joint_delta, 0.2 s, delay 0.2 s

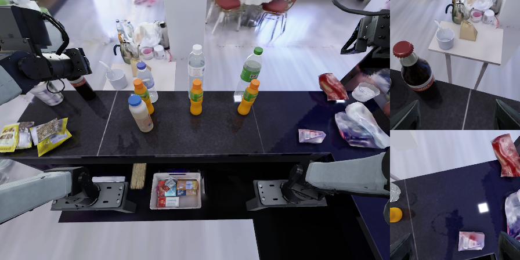R joints -25 74 95 -78 -7 -11, 269 -411 323, 54 -11 -83, -20 -98 0, 70. L joints 2 62 48 -21 -11 -8, 345 352 226, 80 22 -56, 26 -96 0, 62. Camera -88 0 554, 51 -2 -86, -2 -100 2

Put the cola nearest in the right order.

R500500500500500500499 L665588519611612577501
